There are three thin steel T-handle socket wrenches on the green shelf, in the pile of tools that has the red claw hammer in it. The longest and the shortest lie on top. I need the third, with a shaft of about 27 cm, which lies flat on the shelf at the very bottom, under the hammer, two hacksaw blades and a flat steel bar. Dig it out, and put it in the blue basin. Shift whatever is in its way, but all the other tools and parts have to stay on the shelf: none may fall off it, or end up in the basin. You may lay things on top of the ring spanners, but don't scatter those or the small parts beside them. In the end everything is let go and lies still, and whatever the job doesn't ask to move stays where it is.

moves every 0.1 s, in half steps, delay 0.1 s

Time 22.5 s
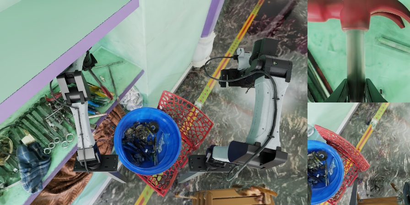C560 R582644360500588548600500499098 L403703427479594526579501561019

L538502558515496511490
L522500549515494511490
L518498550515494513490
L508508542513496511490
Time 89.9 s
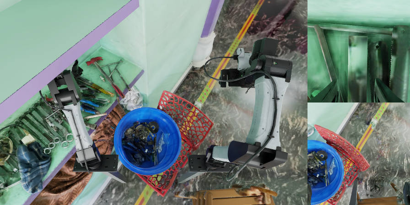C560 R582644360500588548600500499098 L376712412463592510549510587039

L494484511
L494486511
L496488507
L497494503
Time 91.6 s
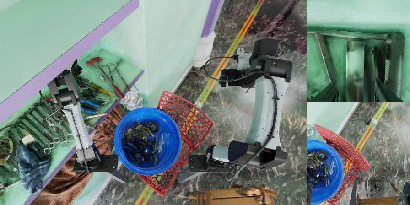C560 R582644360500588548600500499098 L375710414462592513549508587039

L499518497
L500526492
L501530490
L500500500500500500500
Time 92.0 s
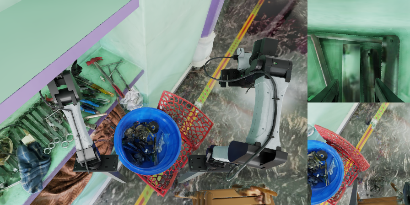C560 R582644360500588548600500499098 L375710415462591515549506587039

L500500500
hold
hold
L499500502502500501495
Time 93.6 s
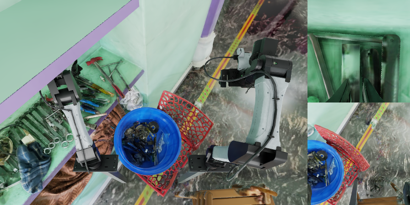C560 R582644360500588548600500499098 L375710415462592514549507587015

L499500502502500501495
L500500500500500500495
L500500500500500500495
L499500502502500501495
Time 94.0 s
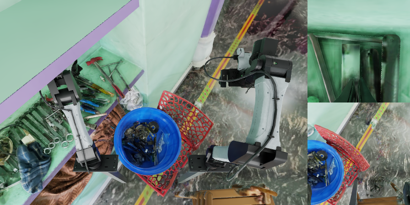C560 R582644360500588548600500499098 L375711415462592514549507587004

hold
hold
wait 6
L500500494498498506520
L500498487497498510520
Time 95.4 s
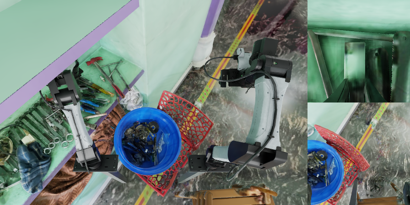C560 R582644360500588548600500499098 L374715413460591512549510587024

L502474494502498507509
L503476499504498508500
L503482499504500508500
L504488495503500505500
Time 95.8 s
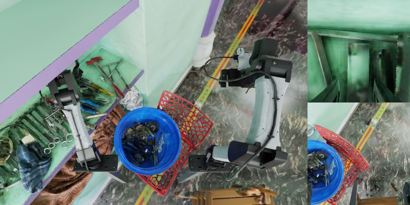C560 R582644360500588548600500499098 L374715413458590512548511587037

L506486494
L509492492
L509498492
L509500492
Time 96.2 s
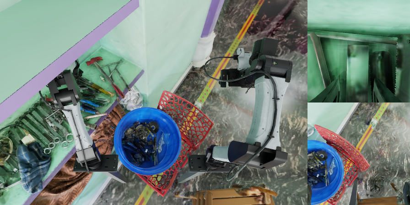C560 R582644360500588548600500499098 L373715413457589513548510587037

L511506493
L511512491
L511512491
L500500500500500500500
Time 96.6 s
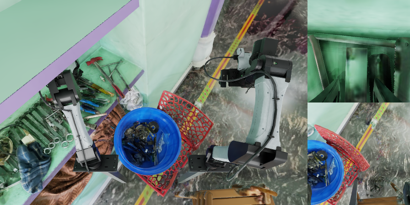C560 R582644360500588548600500499098 L373715414456589515548509588037

hold
L504500501
L506500502
L504500501505502497500
L504502501509502497500
L506504494510504495500
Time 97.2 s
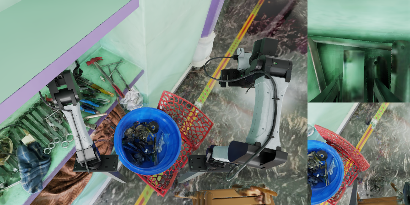C560 R582644360500588548600500499098 L373715415456588517548507588037

L507504490509504492500
L509502486505502491495
L509502486500502494495
L507500485497502495494
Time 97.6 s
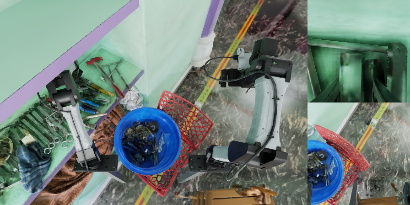C560 R582644360500588548600500499098 L373716416457587523549501587035

L507502485497502495494
L507500485497502495494
L509500486497500495494
L509502486497500495494
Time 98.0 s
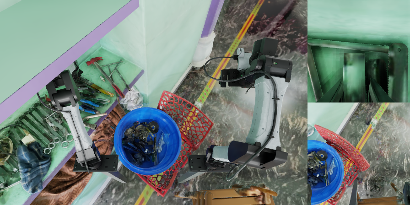C560 R582644360500588548600500499098 L373716416458588523549501587027

L508500488497500495494
L510500488499500496494
L508500488499500496494
L508500488497500495495
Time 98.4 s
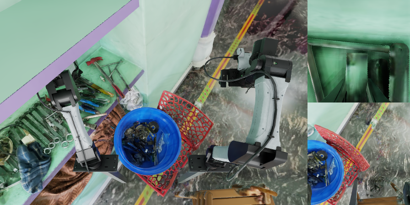C560 R582644360500588548600500499098 L373716415458588523549501587023

L508500488497500495495
L508500488499500496507
L508500488
L508500488
L508500488
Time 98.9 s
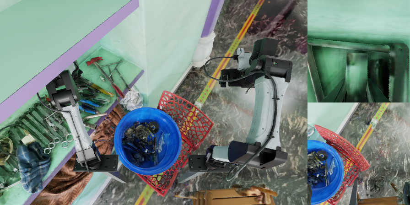C560 R582644360500588548600500499098 L373716415458588523549501587023

L508500488
L510502488
L508500488
L508500488
L510500488
L508500488
L508500488
L508502488
L508500488
L508500488
L508500488
L508500488
L508500488
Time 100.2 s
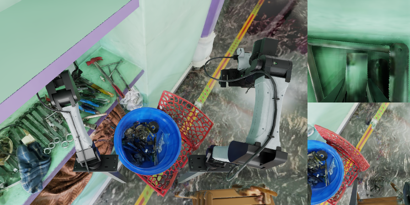C560 R582644360500588548600500499098 L373716415458588524549500587023

L507500490
L506500494
L506500494
L506500495
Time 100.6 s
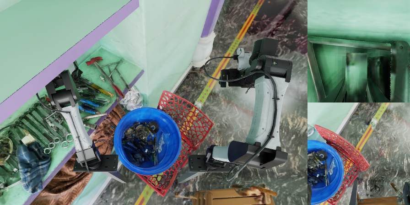C560 R582644360500588548600500499098 L373716415459588524549500587023

L504500495
L504500495
L510496495497500497500
L514492494494500494500
L521490500494500492500
L524488510498500493500
L528490532
L530492543
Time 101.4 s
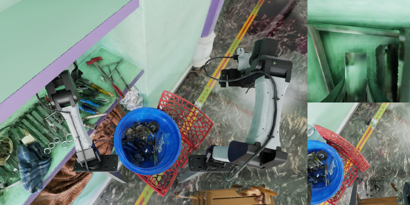C560 R582644360500588548600500499098 L375716411463591518549503587023

L531492560506502500500
L537494568508506502500
L536494572510508503500
L532494565507508504500
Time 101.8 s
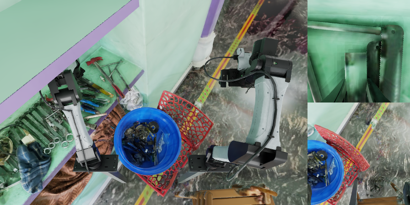C560 R582644360500588548600500499098 L378716416464592518550502587023

L528492557507506504500
L524494551506506506500
L521496546508506507500
L520498544508506507500
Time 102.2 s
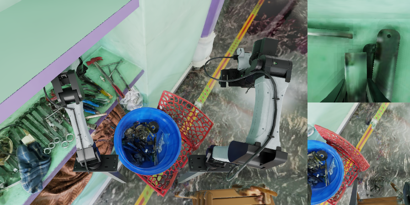C560 R582644360500588548600500499098 L381715421464591520552502585023

L520498544508506509500
L516498541506506508500
L517500539508506509500
L517504539507504511500
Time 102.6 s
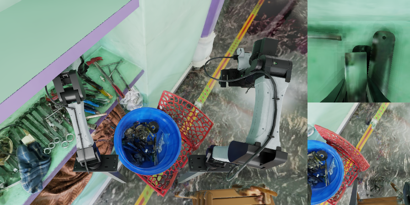C560 R582644360500588548600500499098 L382715424463590522553501585023

L516504535507504511500
L514504528503504509500
L511504524504502508500
L506504521502502507500
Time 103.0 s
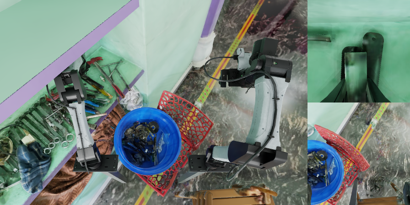C560 R582644360500588548600500499098 L383715426463589524554500584023

L506504521502502507500
L506504521502502507500
L506504521502502507500
L506504521502502507500
L505504516502502507500
L503504509
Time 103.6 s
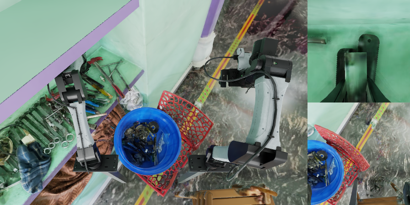C560 R582644360500588548600500499098 L384715428461589525555500584023

L503504505
L501504503
L501504503
L501504503
L501504503
hold
L501504503
hold
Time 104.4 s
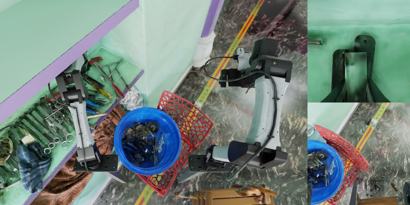C560 R582644360500588548600500499098 L384715429460588526555500584023

hold
hold
L500502500500500500514
L499502497500500500511
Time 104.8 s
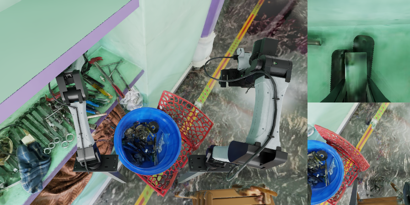C560 R582644360500588548600500499098 L384715429460588526555500583025

L499502497498500499505
L499498496
L499498496
L499498496
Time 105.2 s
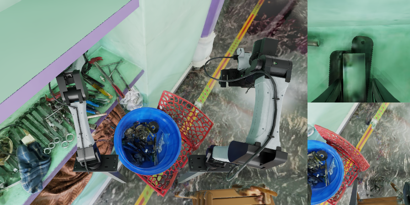C560 R582644360500588548600500499098 L384716429460588526555500583034

L499480496
L499462496
L522460482499492504500
L547462471501484509500
L548470467502484507500
